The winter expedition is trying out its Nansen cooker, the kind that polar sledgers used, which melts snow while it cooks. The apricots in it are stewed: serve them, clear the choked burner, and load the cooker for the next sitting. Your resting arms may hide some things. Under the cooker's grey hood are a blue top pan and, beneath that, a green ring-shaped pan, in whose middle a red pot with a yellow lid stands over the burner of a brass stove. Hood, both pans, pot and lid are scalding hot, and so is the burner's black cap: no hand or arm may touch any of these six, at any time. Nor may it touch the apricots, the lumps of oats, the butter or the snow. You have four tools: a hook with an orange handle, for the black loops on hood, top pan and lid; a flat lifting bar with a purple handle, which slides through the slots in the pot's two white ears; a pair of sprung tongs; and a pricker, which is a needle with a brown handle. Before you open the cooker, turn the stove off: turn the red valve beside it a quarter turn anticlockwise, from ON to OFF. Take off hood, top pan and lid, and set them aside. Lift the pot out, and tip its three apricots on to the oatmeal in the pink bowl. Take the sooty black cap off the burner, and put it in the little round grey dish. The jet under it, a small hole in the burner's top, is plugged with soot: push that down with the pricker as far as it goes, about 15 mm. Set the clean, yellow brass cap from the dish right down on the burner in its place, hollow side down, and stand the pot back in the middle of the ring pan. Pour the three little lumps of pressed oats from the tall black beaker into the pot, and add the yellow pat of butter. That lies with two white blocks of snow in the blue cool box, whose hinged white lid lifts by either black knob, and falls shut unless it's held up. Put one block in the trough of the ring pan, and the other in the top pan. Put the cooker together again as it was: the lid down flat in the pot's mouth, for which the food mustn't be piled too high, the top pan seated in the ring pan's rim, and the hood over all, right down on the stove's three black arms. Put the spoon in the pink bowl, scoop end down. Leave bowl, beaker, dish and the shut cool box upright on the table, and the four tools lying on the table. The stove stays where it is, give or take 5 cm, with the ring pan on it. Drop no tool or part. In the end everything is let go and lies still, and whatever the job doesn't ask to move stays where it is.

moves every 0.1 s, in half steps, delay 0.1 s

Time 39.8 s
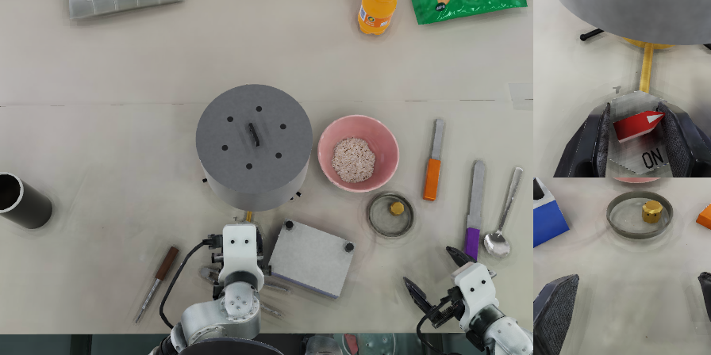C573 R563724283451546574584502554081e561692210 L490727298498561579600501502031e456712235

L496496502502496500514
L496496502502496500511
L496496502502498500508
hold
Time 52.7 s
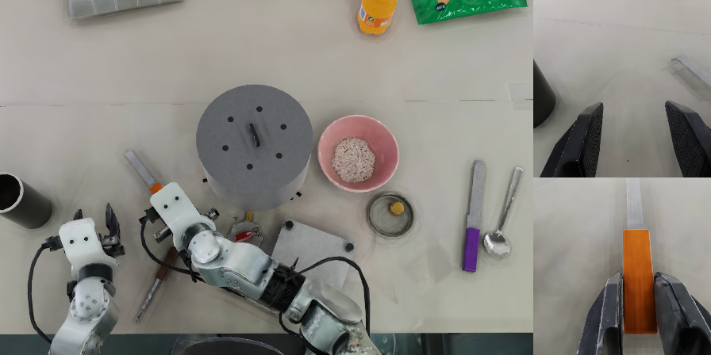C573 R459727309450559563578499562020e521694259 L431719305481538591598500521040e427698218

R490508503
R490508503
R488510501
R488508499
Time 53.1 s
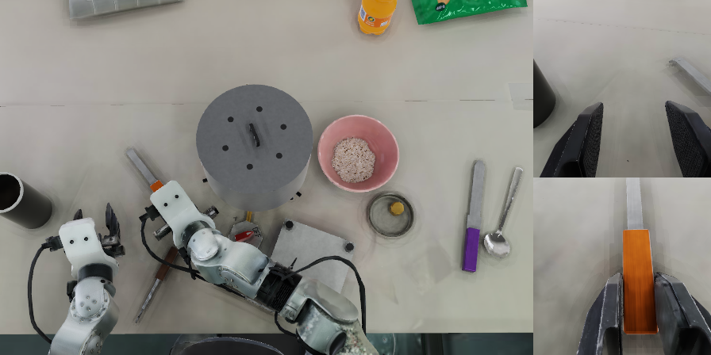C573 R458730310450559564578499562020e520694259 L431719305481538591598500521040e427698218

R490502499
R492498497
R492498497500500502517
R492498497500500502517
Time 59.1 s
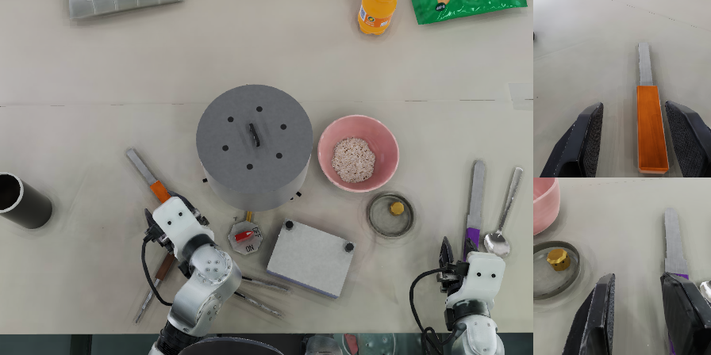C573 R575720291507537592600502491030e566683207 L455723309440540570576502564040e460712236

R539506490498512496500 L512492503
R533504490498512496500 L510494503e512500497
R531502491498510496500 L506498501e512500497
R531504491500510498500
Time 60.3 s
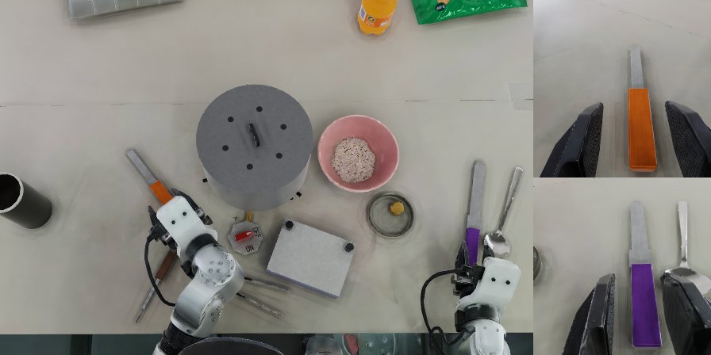C573 R583723290517537591598501481030e565684207 L457722309442538572578502563040e461712235

R508500495
R504500498
hold
hold
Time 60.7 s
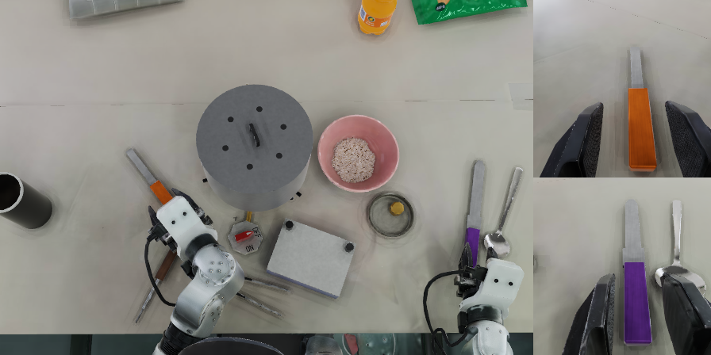C573 R584723289519538591598499480030e566684207 L457722309442538572578502563040e461712235

hold
L495512511
L490522517
L488528521
L490524519502500498500
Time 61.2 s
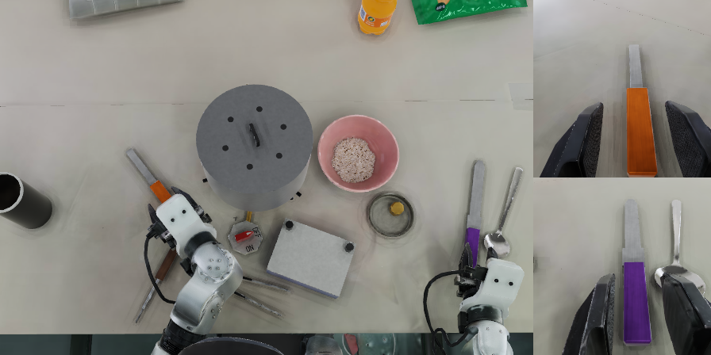C573 R584723289519538591598499480030e566684207 L456724311442538572578502562040e461712236

L494518515
L495516511
L499516508
L499516506
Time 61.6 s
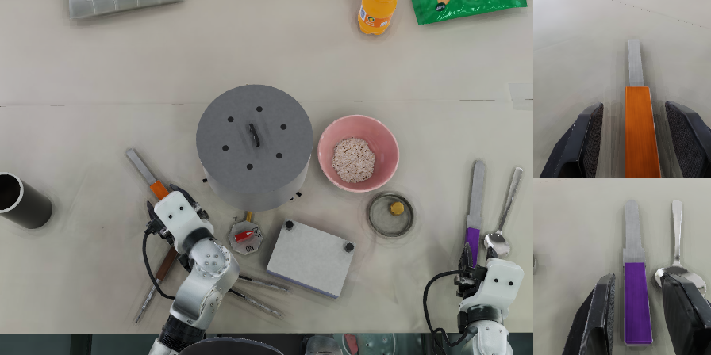C573 R584723289518538591598500480030e566684207 L455728313442538572578501562040e461712237

L499516506
L499514506
L499508506
L500502504
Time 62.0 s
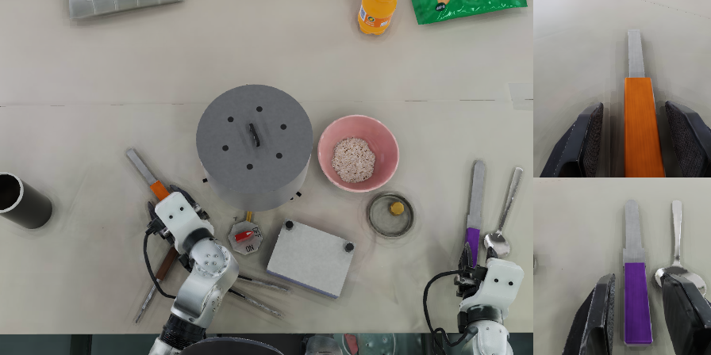C573 R584723289518538591598500480030e566684207 L455731313442539572578501562040e461712237

L500498504502500500460
L500498504502500500460
L500498504500500500476
L500498502500500500481
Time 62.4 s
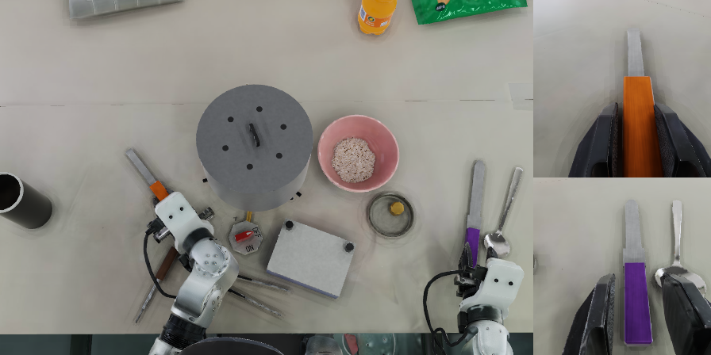C573 R584723289518538591598500480030e566684207 L454731314442539572578500563020e461712237

L500498502500500500481
L500498502500500500481
hold
hold
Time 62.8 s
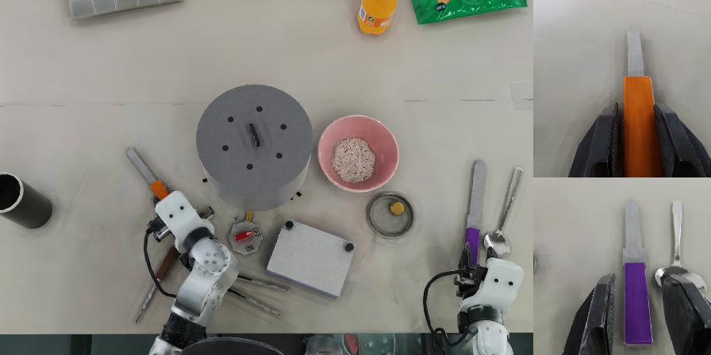C573 R584723289518538591598500480030e566684207 L455731314442538572578501562020e461712238

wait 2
L498468500502506500490
L496438502502510498490
L493436507506524495490
L489456509503536494490
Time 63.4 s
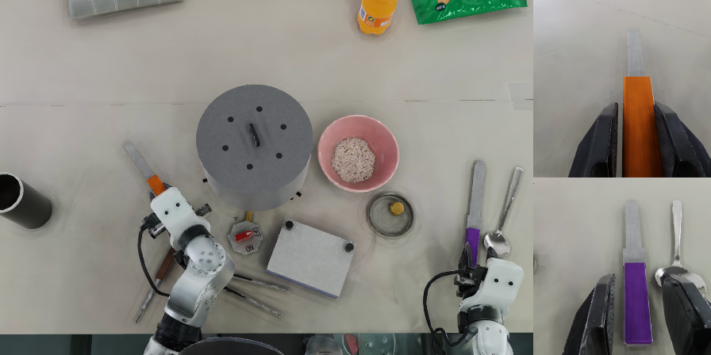C573 R584723289518538591598500480030e566684207 L454724315446537575581500559020e458712237

L489464511503544494490
L493462511503546494490
L495458509504546496490
L495456507502546498490
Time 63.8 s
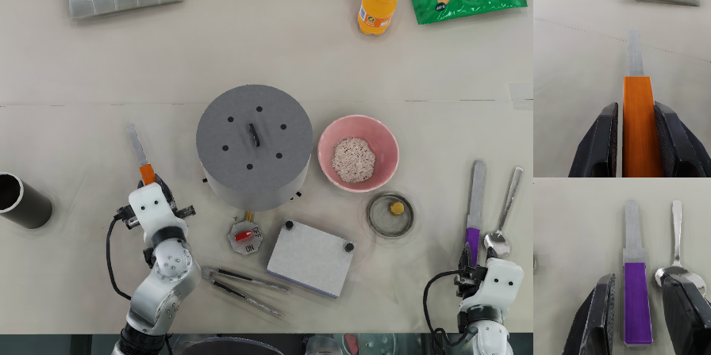C573 R584723289518538591598500480030e566684207 L452717317468536587593497536020e447711236

L497452506500544498490
L496450504498544500490
L496448502498544500490
L496444502498544502490
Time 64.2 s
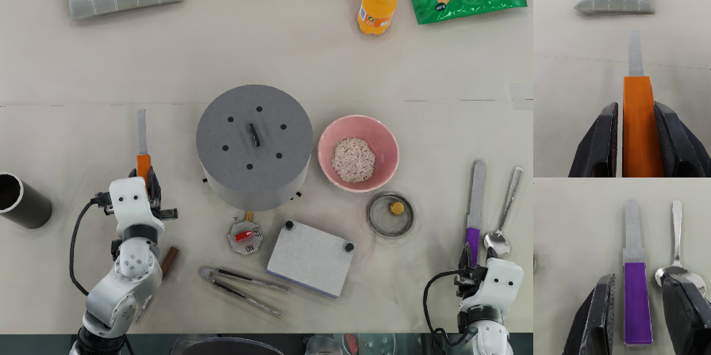C573 R584723289518538591598500480030e566684207 L452709318493537593600499508020e436706237

L498440502498544502490
L498440502496542502490
L498442500494542503490
L496446500494540505490
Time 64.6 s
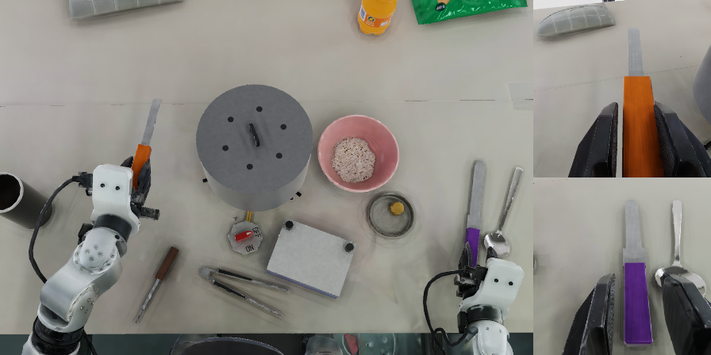C573 R584723289518538591598500480030e566684207 L453699319519539590598502478020e425697241

L498446500494540505490
L500446500494538505490
L502450498492538505490
L504452498490538503490
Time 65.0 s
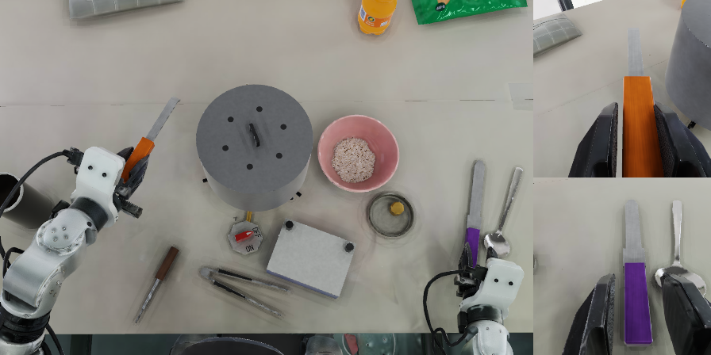C573 R584723289518538591598500480030e566684207 L455691318541544580588505452020e419686245

L508458497490538505490
L508464497490538505490
L512470495493538507490
L511474493493536507490
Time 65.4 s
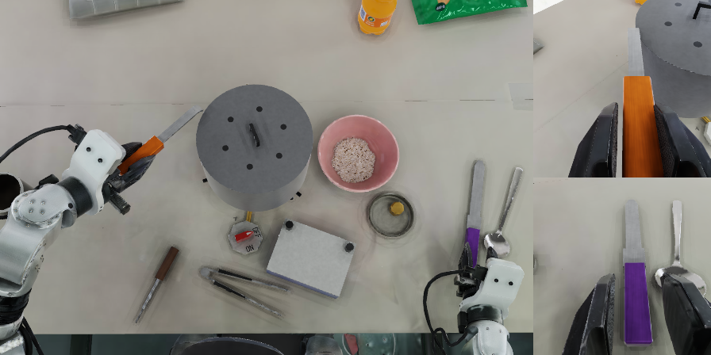C573 R584723289518538591598500480030e566684207 L459685316559551562571504429020e416675250

L515478492491536507490
L515480492491536507490
L515486490489536509490
L513492491489532509490
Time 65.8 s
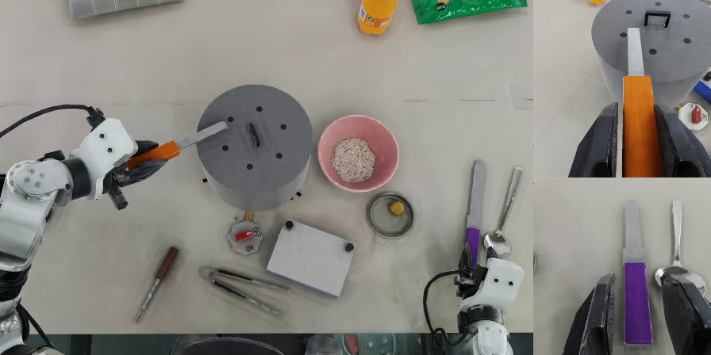C573 R584723289518538591598500480030e566684207 L465681313571557541549503413020e418668255

L506494495493520507490
L500504502498506502490
L497504508
L501498512504498496490
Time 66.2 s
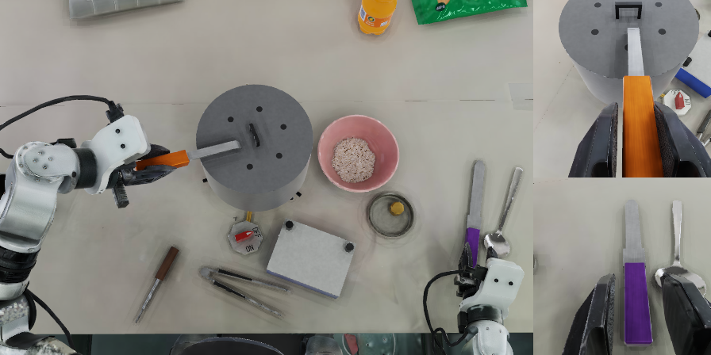C573 R584723289518538591598500480030e566684207 L468682311573563528536499407020e420666259

L501498512
L499502512502498498490
L497506510
L495504511
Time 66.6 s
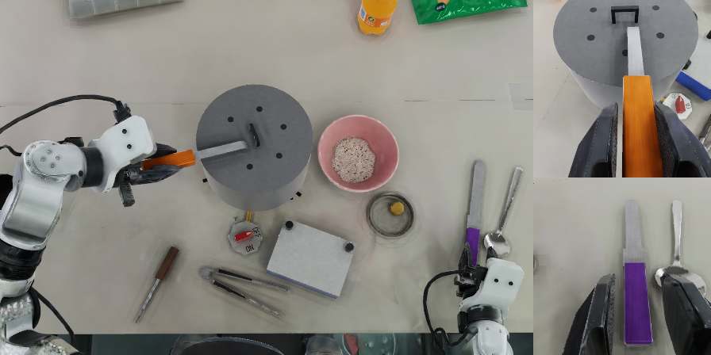C573 R584723289518538591598500480030e566684207 L470683312574561527534500406020e421668260

L491502509500494500490
L491500507500494500490
L489498507500494500490
L489498507500494500490
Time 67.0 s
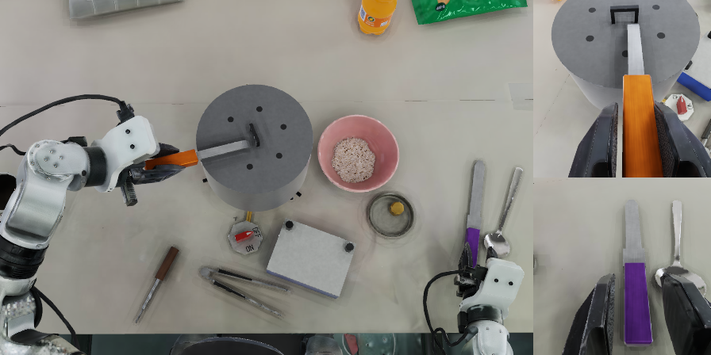C573 R584723289518538591598500480030e566684207 L471684312574561527533501406020e421668260

L489498507500492498490
L489498507500494498490
L493496507
L494496505
L496496502
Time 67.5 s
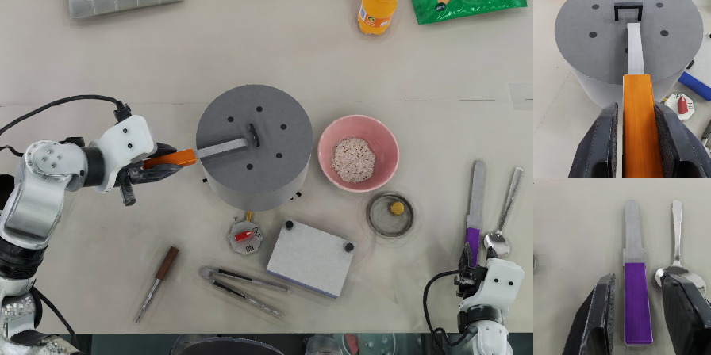C573 R584723289518538591598500480030e566684207 L470684312574561528535500406020e421668260

L498496502
L500496500
hold
L502496500
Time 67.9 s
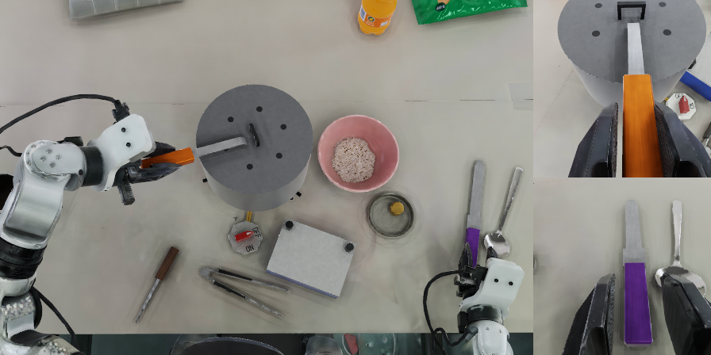C573 R584723289518538591598500480030e566684207 L469684313574561528536500407020e421668260

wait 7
L504498500504500498490
L506498501506500495490
L510498503506502495490
L514496502
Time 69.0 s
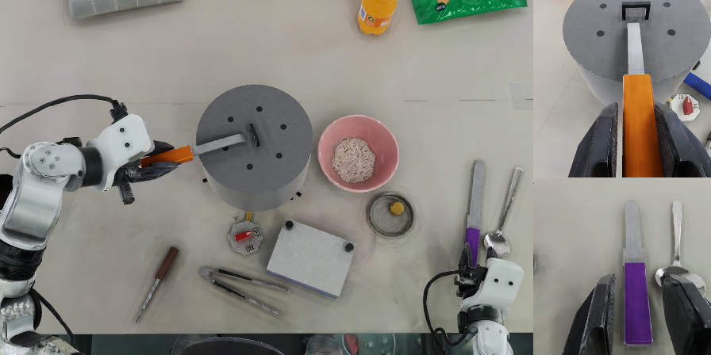C573 R584723289518538591598500480030e566684207 L469684314574560530537502407020e421669260

L519498504
L523500506
L521504508
L519504506
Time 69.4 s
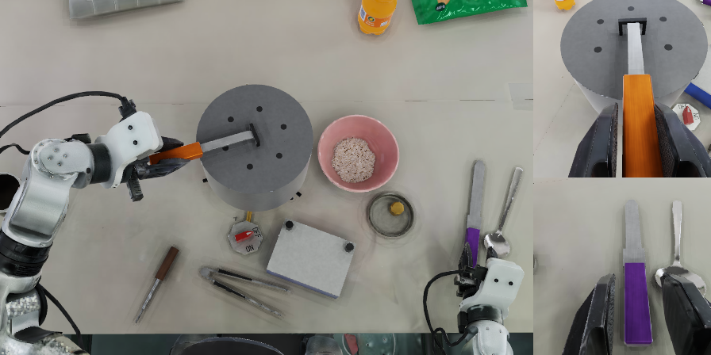C573 R584723289518538591598500480030e566684207 L473683314576558530535502407020e422669262

L513502505
L506502503
L504494502
L502486502
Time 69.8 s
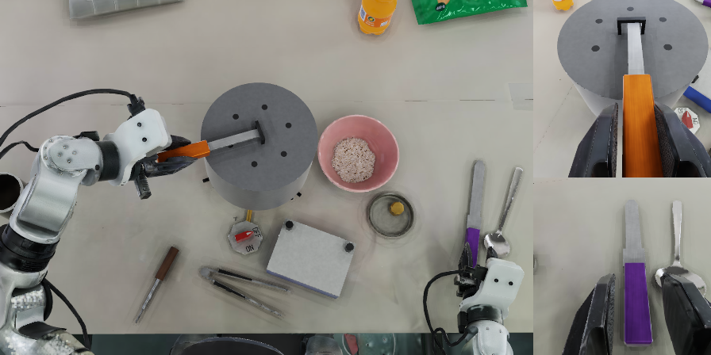C573 R584723289518538591598500480030e566684207 L475683315575559530536501407020e423669263

L502476502
L500472500
L500482500
hold
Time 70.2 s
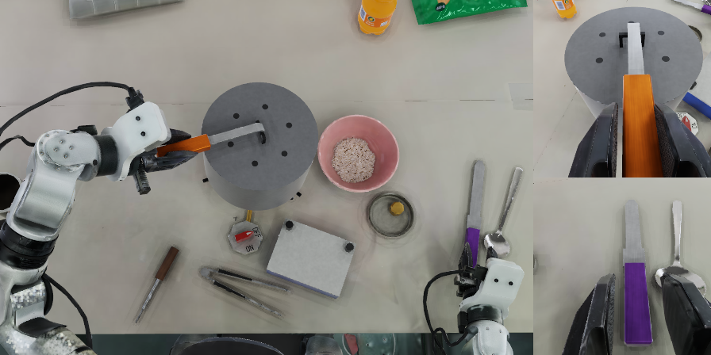C573 R584723289518538591598500480030e566684207 L475678315576558530535503406020e424667264

L498506500
L498504500
hold
hold
hold
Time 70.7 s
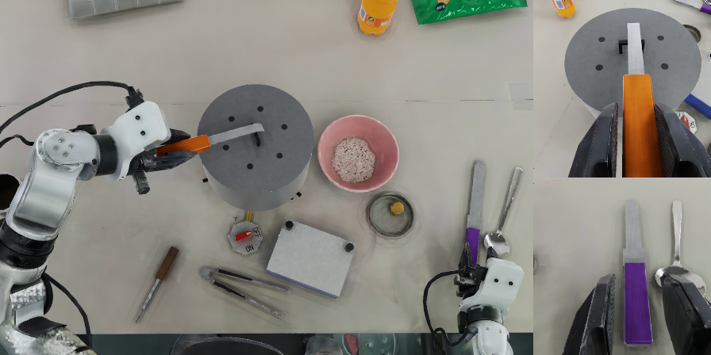C573 R584723289518538591598500480030e566684207 L475678315575559530535502407020e424667264

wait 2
L483498492
L468498487498500502490
L475496489
L483502492497502506490
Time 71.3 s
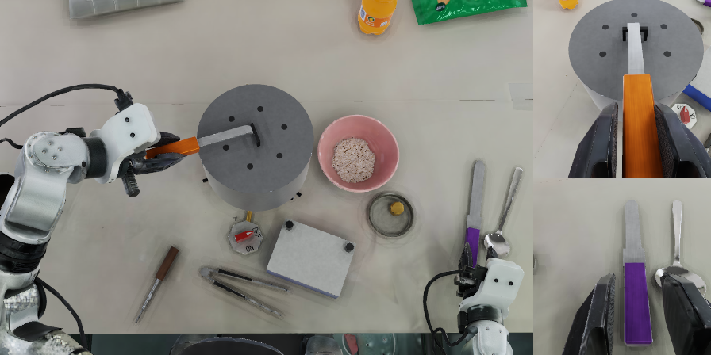C573 R584723289518538591598500480030e566684207 L471679314574560530537502407020e423666263

L481510494495502513490
L477516494494502517490
L484512498495500511490
L494512501
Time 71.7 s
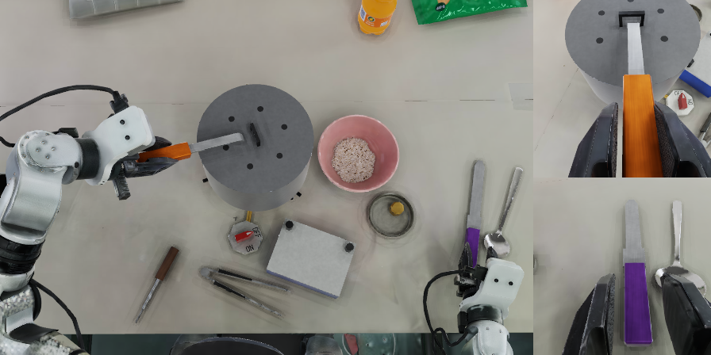C573 R584723289518538591598500480030e566684207 L468680313570566527535502406020e422665262

L502512502
L506516503
L508516503
L510514503
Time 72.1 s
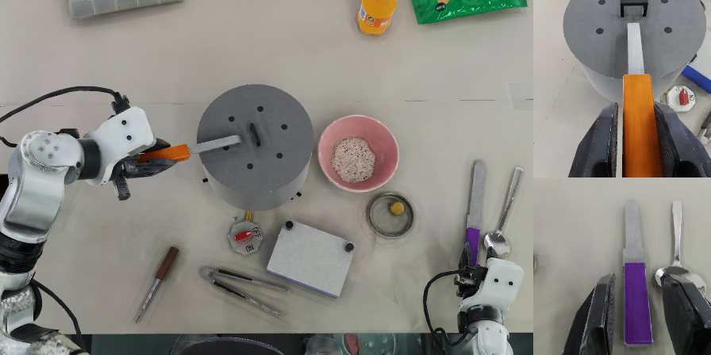C573 R584723289518538591598500480030e566684207 L468682313569567527536501407020e422665262

L508508501
L506506499
L504506498
L502506498
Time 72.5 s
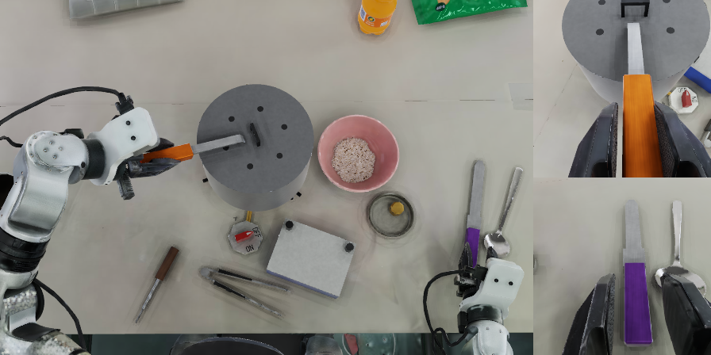C573 R584723289518538591598500480030e566684207 L469683314569567527535502406020e422666262

L502506498
L502506498
L502506498
L502506498
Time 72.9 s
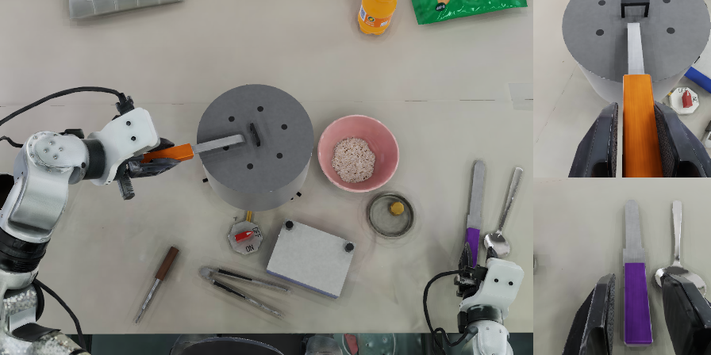C573 R584723289518538591598500480030e566684207 L469683314570566528535502406020e422666262

L500504498
L500504498
L500504498
L500504498
L500504498
L500504500
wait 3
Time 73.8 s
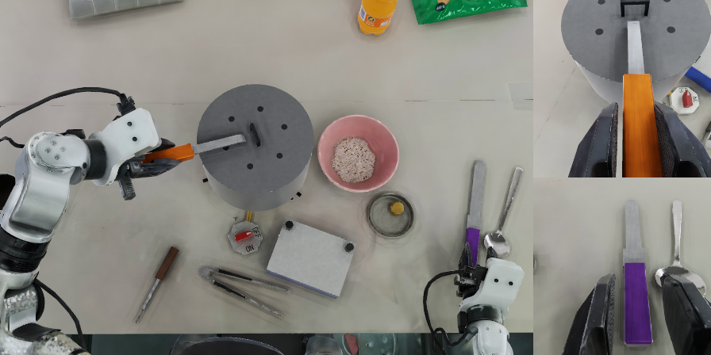C573 R584723289518538591598500480030e566684207 L469683314569567528535502406020e422666262

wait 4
L504502498500500502490
L506504497498500504490
L508504497
L508504497
L510504499
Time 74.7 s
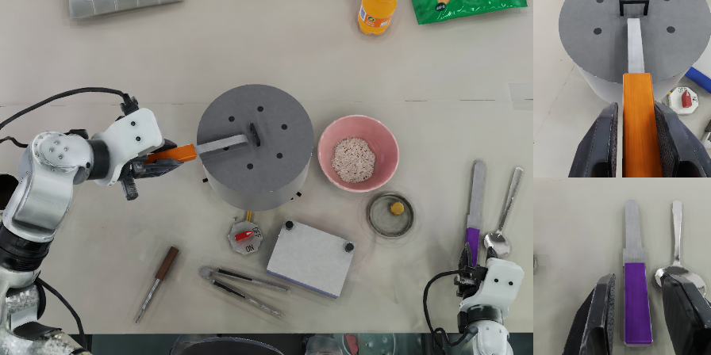C573 R584723289518538591598500480030e566684207 L470684314569567527535502406020e423666263

L512502503
L519500506
L521498508
L519496510
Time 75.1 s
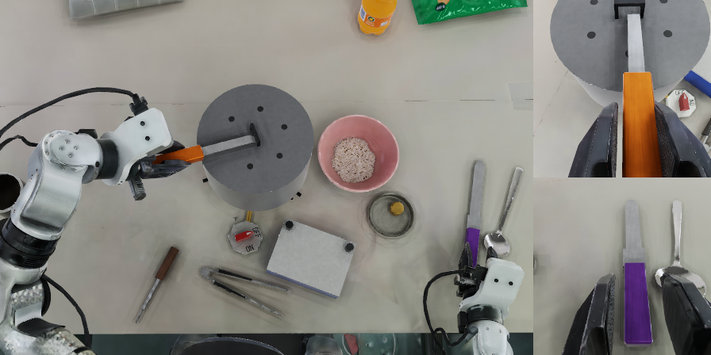C573 R584723289518538591598500480030e566684207 L473685314569568525535500406020e424666264

L515494510
L509494509
L505492508
L501484506
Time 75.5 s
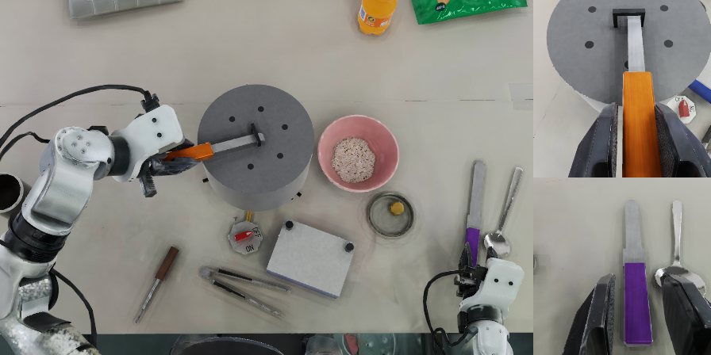C573 R584723289518538591598500480030e566684207 L476685314568569525535500406020e426666267

L501476506
L500466504
L500456504506500499490
L500462504508502499490
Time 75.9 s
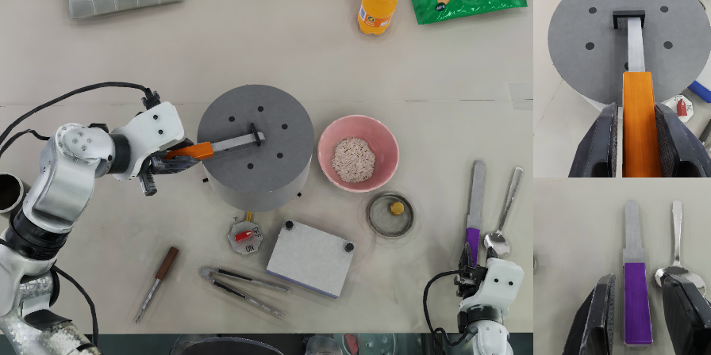C573 R584723289518538591598500480030e566684207 L476683314567570524535498406020e427665267

L499474506508500499490
L499480506508500499490
L501480506510500499490
L501478508510502499490
